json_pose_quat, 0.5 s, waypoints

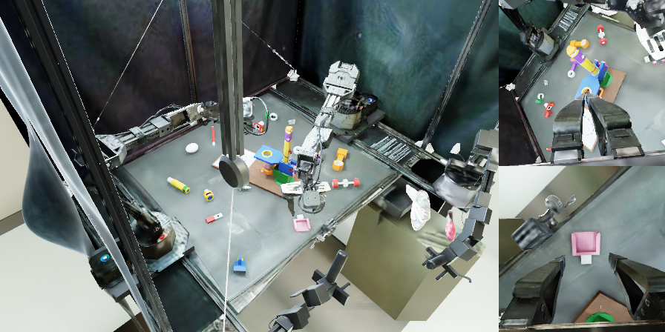R -242 47 65, -20 16 -97, 61 79 0, 60. L -20 71 293, -24 -78 -58, -67 57 -48, 0. Camera -682 661 1017, 54 -46 -71, -66 -75 0
{"right": {"position": [-0.242, 0.047, 0.065], "rotation": [0.122, -0.318, -0.939, -0.043], "gripper": 0.060}, "left": {"position": [-0.020, 0.071, 0.293], "rotation": [0.263, 0.280, -0.845, 0.372], "gripper": 0.000}}

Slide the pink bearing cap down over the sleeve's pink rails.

{"right": {"position": [-0.248, 0.053, 0.040], "rotation": [0.125, -0.318, -0.939, -0.045]}}
